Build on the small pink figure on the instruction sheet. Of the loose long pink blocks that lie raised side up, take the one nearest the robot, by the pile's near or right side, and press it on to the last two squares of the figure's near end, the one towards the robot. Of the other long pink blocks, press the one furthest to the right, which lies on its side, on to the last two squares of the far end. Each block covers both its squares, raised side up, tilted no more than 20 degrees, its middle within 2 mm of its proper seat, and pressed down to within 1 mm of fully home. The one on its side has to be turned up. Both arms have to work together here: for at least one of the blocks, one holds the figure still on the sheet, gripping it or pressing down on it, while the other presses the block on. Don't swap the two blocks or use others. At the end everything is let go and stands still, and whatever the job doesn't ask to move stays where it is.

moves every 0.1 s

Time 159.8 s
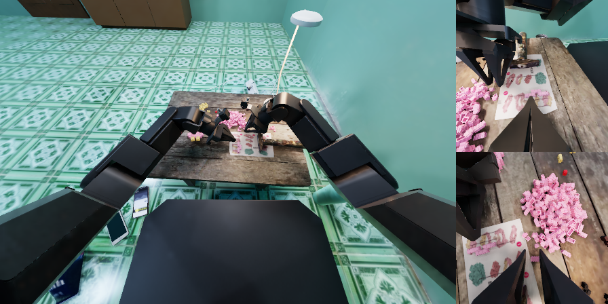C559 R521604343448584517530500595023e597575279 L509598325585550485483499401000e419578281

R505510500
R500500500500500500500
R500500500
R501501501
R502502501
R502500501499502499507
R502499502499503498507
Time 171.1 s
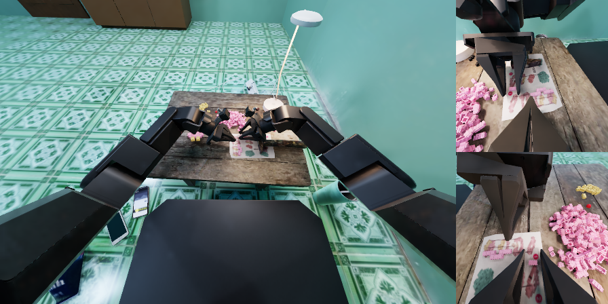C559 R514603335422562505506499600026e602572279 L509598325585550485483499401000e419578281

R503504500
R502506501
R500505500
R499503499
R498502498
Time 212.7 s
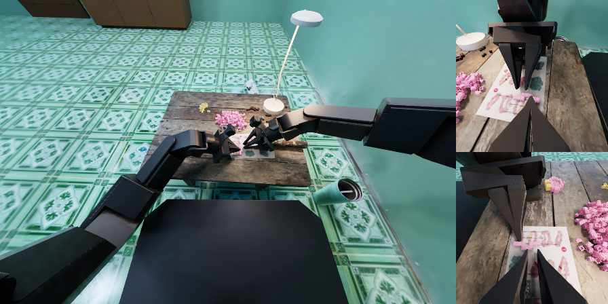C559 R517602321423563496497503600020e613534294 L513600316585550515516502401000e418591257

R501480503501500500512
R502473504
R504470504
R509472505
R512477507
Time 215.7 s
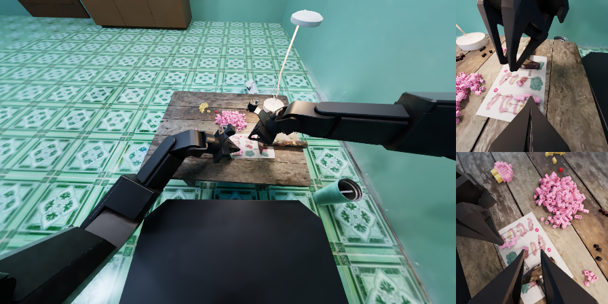C559 R523595328452583528553502585026e616530292 L513600316585550515516502401000e418591257

R488511488496511495500
R489508492498510495500
R489508493498509495500
R490511491498503497500
R491511492
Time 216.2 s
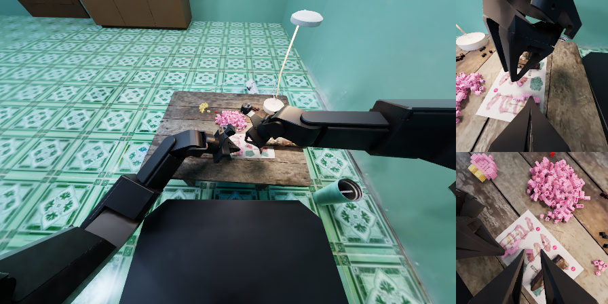C559 R521597327464587533567500574026e611536296 L513600316585550515516502401000e418591257

R497511494
R498513494
R498515496
R498514496
R498512496
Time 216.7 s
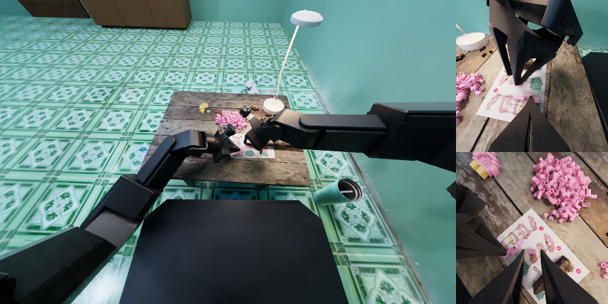C559 R520599326463587532566500575026e610537295 L513600316585550515516502401000e418591257

R498509498
R498509498
R499507498
R501504500
hold
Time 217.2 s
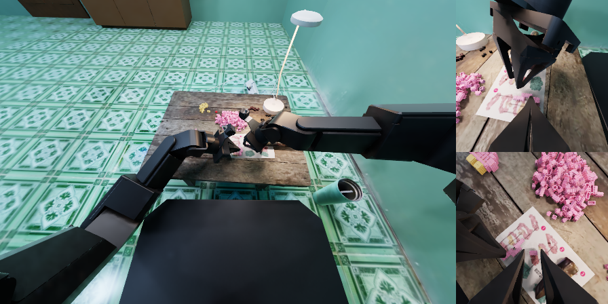C559 R520601325463588532566500575026e609538296 L513600316585550515516502401000e418591257

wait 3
R499502501
R499504502
R499505502
R499506501
R499505500
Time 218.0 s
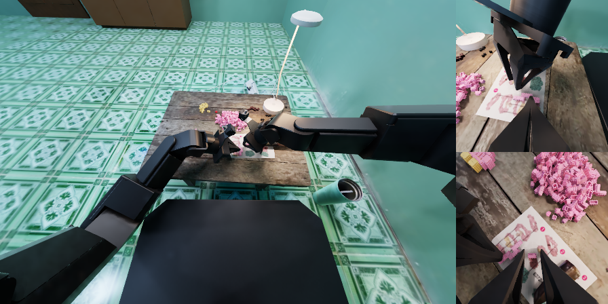C559 R519603326464588532566500575026e609539296 L513600316585550515516502401000e418591257

R499505499
R500504499
R500503500
hold
hold
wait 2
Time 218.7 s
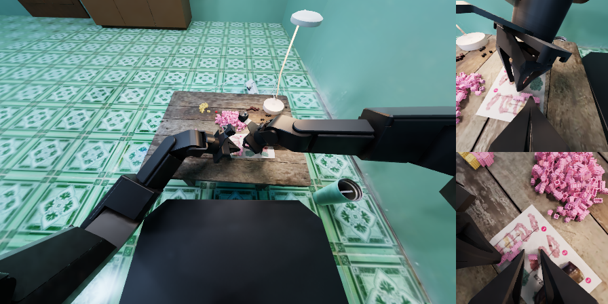C559 R519605326464588532566500575026e609539296 L513600316585550515516502401000e418591257

R500501500500500500482
R500501500500500500482
R500501499499500500491
hold
hold
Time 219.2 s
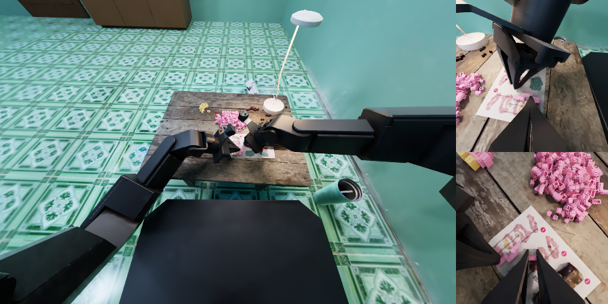C559 R519605326463587532566500575012e609539296 L513600316585550515516502401000e418591257

hold
R500496499
R500492499
R500489502500494500500
R500486505500488501500
R501486513502486501500
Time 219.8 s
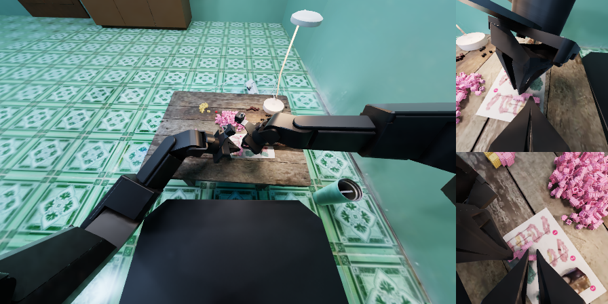C559 R516603323458588524553502585012e608537297 L513600316585550515516502401000e418591257

R504491519503487499500
R504496518502487499500
R501497517502486499500
R499496518502486499500
R496495518502485500500e491491508
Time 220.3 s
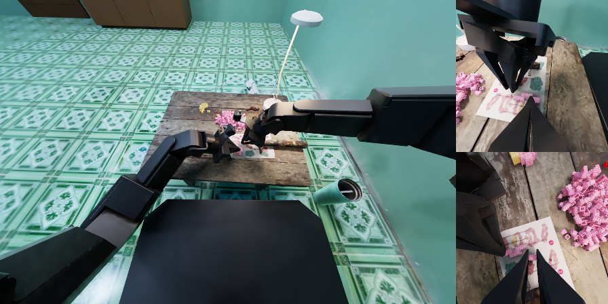C559 R516603326453588510526502597012e607531300 L513600316585550515516502401000e418591257

R494494517502484500500e489493509
R495495519503486501500
R494492521504486501500
R495491520503486501500
R497492517503493500500
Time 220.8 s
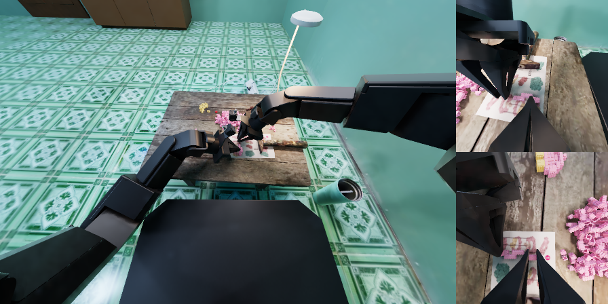C559 R512602330450587497497502600012e600529304 L513600316585550515516502401000e418591257

R502499514
R502502507
R501502505
R500501504
R500502502
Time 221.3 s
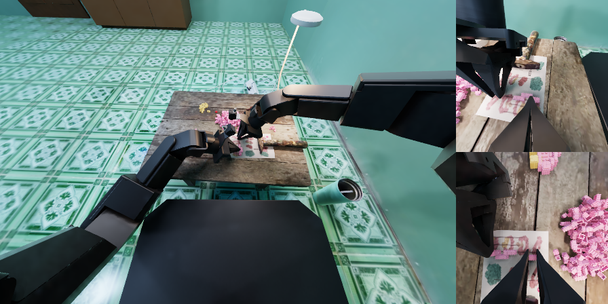C559 R512604332451587499497500600012e599529305 L513600316585550515516502401000e418591257

R500502502
R500502502
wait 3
R500499502
hold
hold
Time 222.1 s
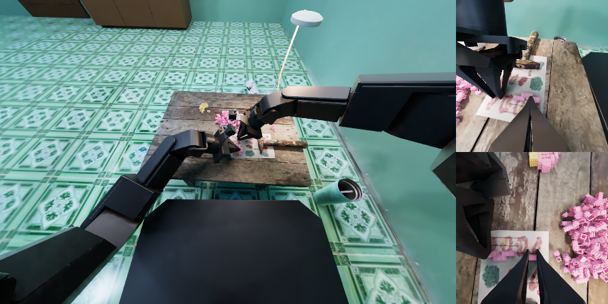C559 R512605332451587499498500600012e599529305 L513600316585550515516502401000e418591257

R501499501500500500515
R501499501500500500515
R501499501500500500510
R501499502
hold
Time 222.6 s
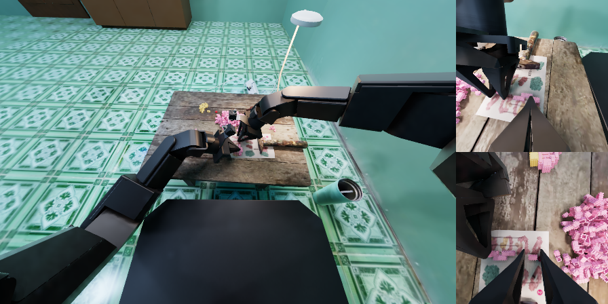C559 R513605332451587499497500600026e599529305 L513600316585550515516502401000e418591257

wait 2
R500494500
R500489500
R499489500500500508500
R497491499500500516500
R501497499500501518500
R504500499499502518500
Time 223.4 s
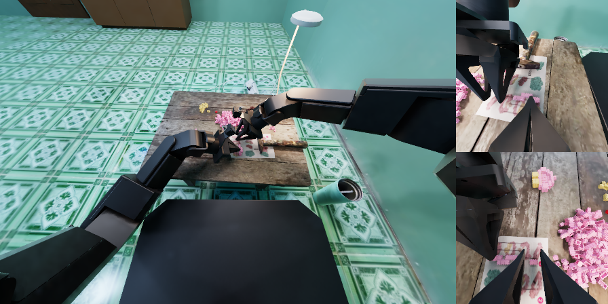C559 R510602331434575498496500600026e602531302 L513600316585550515516502401000e418591257

R503500501498502518500
R502498502499502518500
R504502504500502511500
R505505502500502503500e505511493
R503503503
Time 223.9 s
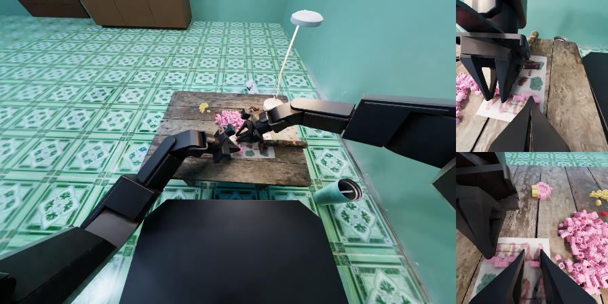C559 R510603331421562498497500600026e605538299 L513600316585550515516502401000e418591257

R501501502
R501500502
R501498501
R500497500
R500497500
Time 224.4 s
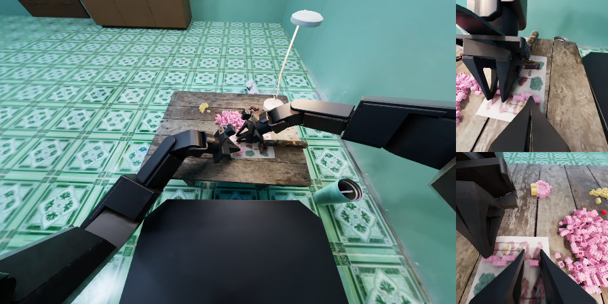C559 R511604332421562498498500600026e605538298 L513600316585550515516502401000e418591257

R499497500
hold
hold
hold
R502500499
R503502500
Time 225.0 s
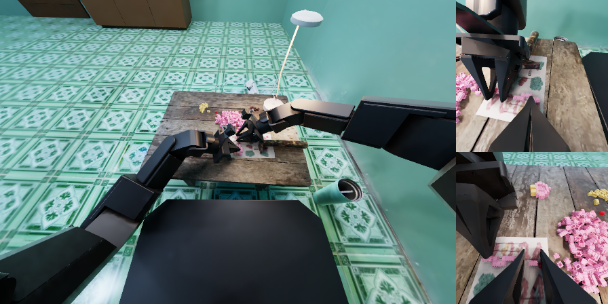C559 R511604332421561499498499600026e606539298 L513600316585550515516502401000e418591257

R503503500500500499500
R501502500
hold
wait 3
R500501500500500499483
R500501500500500499483
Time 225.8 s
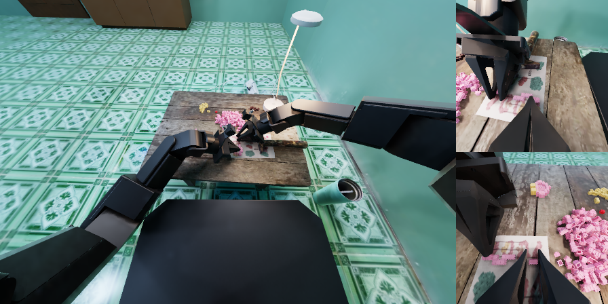C559 R511604332421562499498499600018e606539298 L513600316585550515516502401000e418591257

R500496499499500500491 L500496500
R499490500 L500491500
R501487499 L504491497499499500500
R503484499 L508492494499499500500
R505485495501499500506 L508494493
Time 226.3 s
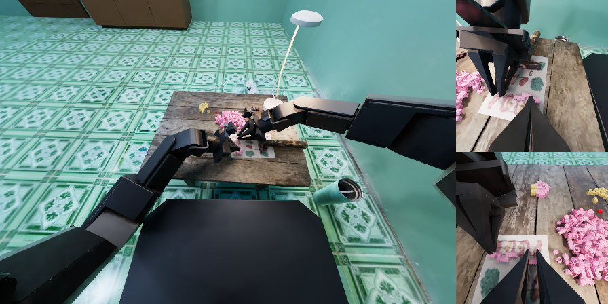C559 R512602332422563498498501600012e607537297 L514599316584552516519500402000e419592257

R505487492 L507498493
R505490489 L503503496
R505492487501499502500 L503504497
R503494490 L502504497
R503495491 L502504497
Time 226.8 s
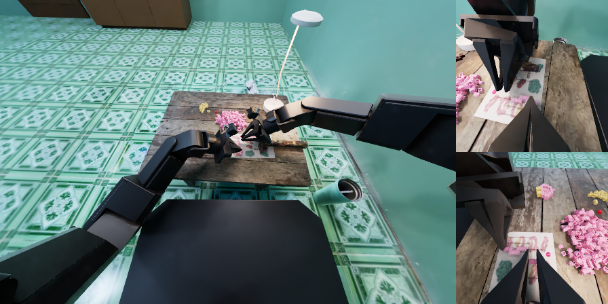C559 R515599328422562498497500600012e611535295 L514599315585550516518500402000e419592257

R502496490 L503504497
R503497489500498501500 L502505497
R502498492 L502505497
R502500493 L502506498
R503500492 L502507498
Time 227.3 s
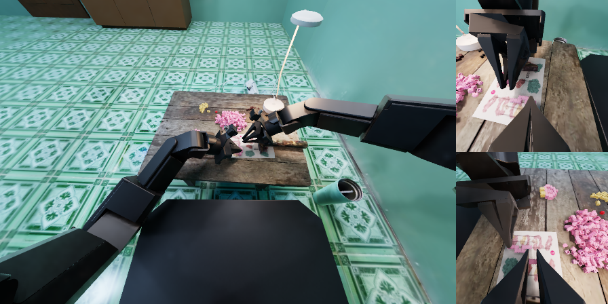C559 R516598325422562497496500600012e613535294 L514599315585550516518501402000e420592256

R503500492 L502507498
R501502495 L502508498
R499503496 L502509498
R499503497 L502507498
R499501498 L502505498
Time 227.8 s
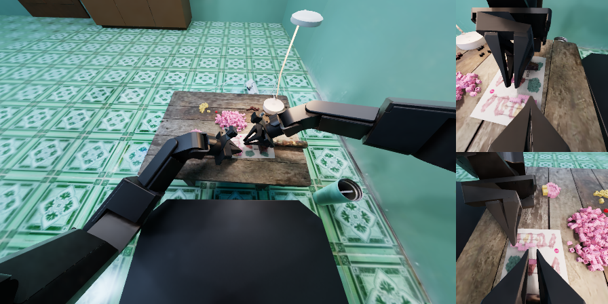C559 R517599324422562497496500600012e614536293 L515601315585550516518501402000e420593256

L502505498
L502505498
L502505498
L501505498
R499500498 L500505498
L500505498
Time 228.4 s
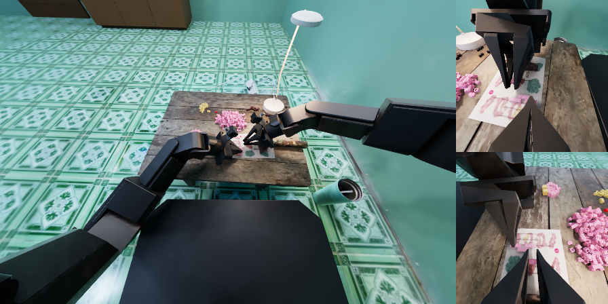C559 R517599324422562497496500600012e614536292 L515601315586549516518501402000e420593256

L500504498
L500504498
L500504498
L500504498
R494500500 L500504499
R488501499 L500504498
R488500498 L500504498
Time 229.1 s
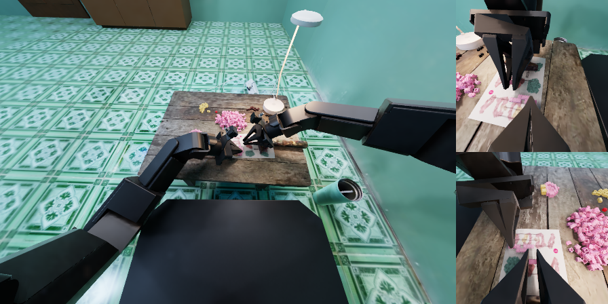C559 R516600324422562498497499600012e614536293 L515601315586549516518501402000e420593256

R487501496499500501500 L500504498
R487501496 L500504498
R487503495 L500504498
R488501496 L500504498
R489502497 L500504498
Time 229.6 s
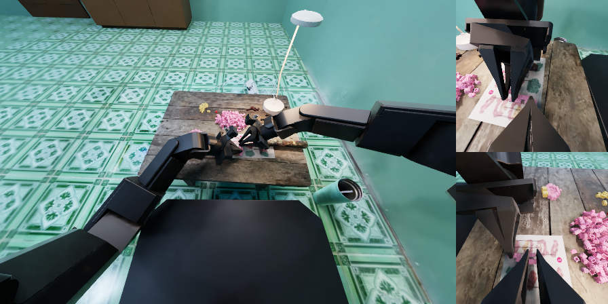C559 R512601323422562499498499600012e612538294 L515601315586549516518501402000e420593256

R491504498 L500504499
R493504498 L500504499
R495504499 L500504498
R498505501 L500504499
R498505500 L500504499
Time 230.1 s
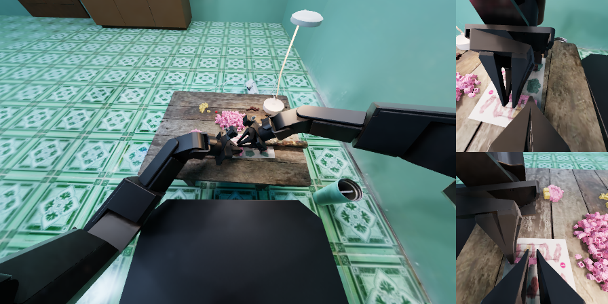C559 R511601322421561498497500600012e611539294 L515601315586549516518501402000e420593256

R498504500 L500504498
R498503501 L500504499
R498502501 L500504499
R498502501 L500504499
R499502501 L500504499
R499502501 L500504499
R501502502 L499504499
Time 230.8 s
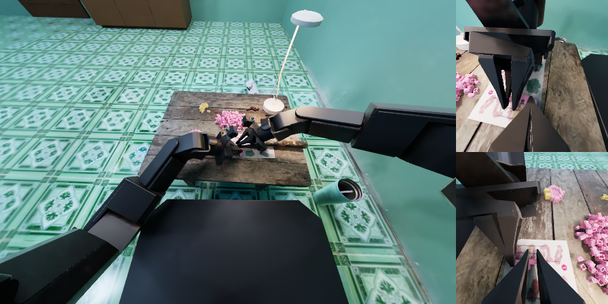C559 R510602322421561497497500600012e610539294 L515601315586549516518501402000e420593256

R501501502 L500504499
L499504499
L499504499
L499504499
L500504499
R500501500 L499504499
L499504499
R500502499 L499504499
R500503499 L499504499
R500504499 L499504499
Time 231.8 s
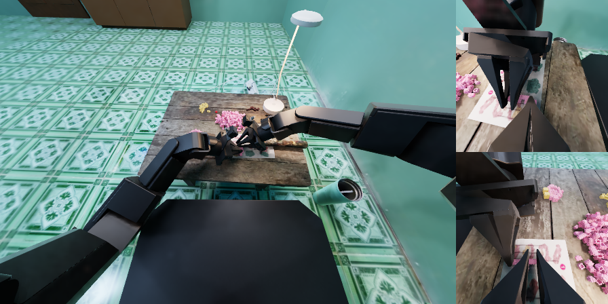C559 R510602323421561498497500600012e610540295 L515601315586549516518501402000e420593256

R500505499 L499504499
R500505498 L499504499
R500504497 L499504499
R500503497 L499504499
R500503497 L499504499
R500503497 L499504499
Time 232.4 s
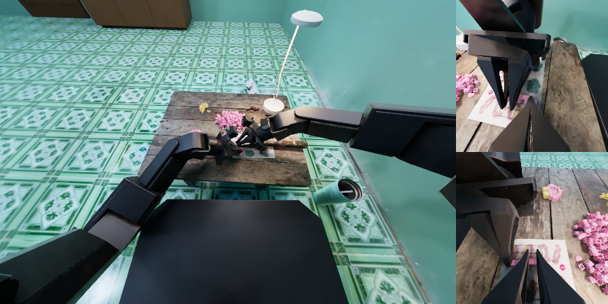C559 R510602323421561498497500600012e610540295 L515601315586549516518501402000e420593256

R500503497 L499504499
R500502497 L500504499
R500502497 L500504499
R501502497 L499504499
R501502497 L499504499
R501502496499499499500 L499504499
R501502496 L499504499
R501502496 L499504499
R501501496 L500504499
R501502497 L499504499
R502502497 L499504499
R501502497 L499504499
R501502497 L499504499
R501502497 L499504499
R501502497 L499504499
R501499498 L499504499
R501497498500500500500 L499504499
R501496499 L499504499
R501495501 L499504499
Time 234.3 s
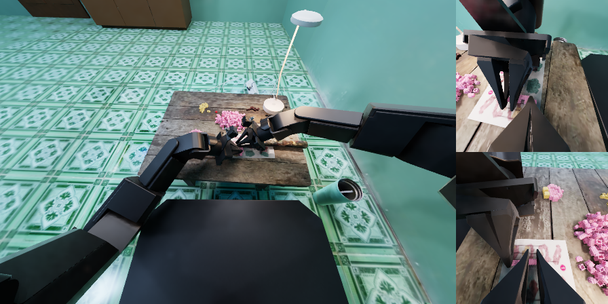C559 R510602323421561498497499600012e610540295 L515601315586549516518501402000e420593256

R501496501 L499504499
R501498501 L499504499
R502498501 L499504499
R501497501 L499504499
R501497501 L499504499
R502497501 L499504499
R502497502 L499504499
R501497501 L499504499
R500497501 L500504499
R500497501 L499504499
R499498501 L499504499
R499498500 L499504499
L499504499
L499504499
L499504499
L499504499
L499504499
L499504499
R501499501500501499500 L499504499
L500504499
L499504499
L499504499
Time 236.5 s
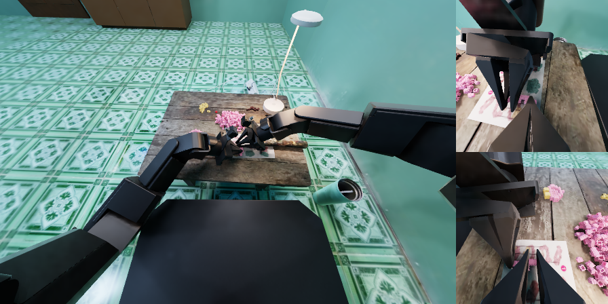C559 R510602322422562498497500600012e610540295 L515601315586549516517501402000e420593256

L499504499
L499504499
L499504499
L499504499
L499504499
L499504499
L499504499
R501501500 L499504499
R501501500500500499500 L499504499
R502502500 L499504499
R501501501500500499500 L499504499
L499504499
L499504499
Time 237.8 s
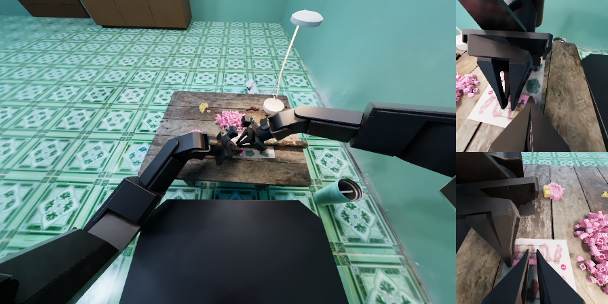C559 R510602323422563498497500600012e610539295 L515601315586549516517501402000e420593256

L499504499
L499504499
L499504499
L499504499
L499504499
L500504499
R500501500 L499504499
L499504499
R500502500 L499504499
R500502500 L499504499
R500502500 L499504499
R501502500 L499504499
R501502500 L499504499
R501502500 L499504499
L499504499
L499504499
L499504499
L499504499
L499504499
R501502501 L499504499
R501502500 L499504499
R500503500 L499504499
R500502499 L499504499
R501503499 L499504499
R501502499 L499504499
R500502499 L499504499
R500502499 L499504499
R501502499 L499504499
R501502499 L499504499
R500502499 L499504499
R500502499 L499504499
R501502499 L499504499
R501502499 L499504499
R500501498 L499504499
R500500498 L499504499
R500501498 L499504499
R499500497 L499504499
R499500497 L499504499
R500500497 L499504499
R499500497 L499504499
R499500497 L499504499
R499500497 L499504499
R499500497 L499504499
R499499497 L499504499
R499498497 L499504499
R499498497 L499504499
R499497497 L499504499
R499497497 L499504499
R499498497 L499504499
R499497497 L499504499
R499497497 L499504499
R499497497 L499504499
R499497497 L499504499
R499497498 L499504499
R499498498 L499504499
R499497498500499500500 L499504499
R499497498 L499504499
R499497498 L499504499
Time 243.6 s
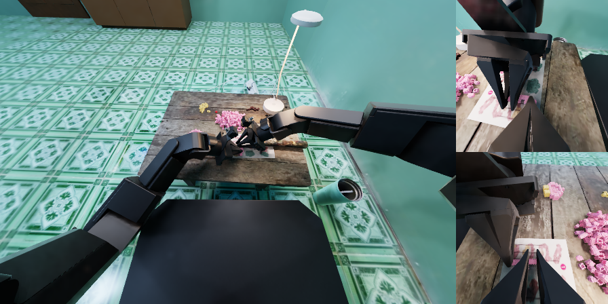C559 R510603323423563498497500600012e610539295 L515601315586549516517501402000e420593256

R499497497499499500500 L499504499
R499496497 L499504499
R499496498 L499504499
R499496498 L499504499
R499497499 L499504500
R499498499 L499504500
R499498499 L499504500
L498504500
R499498500 L498504500
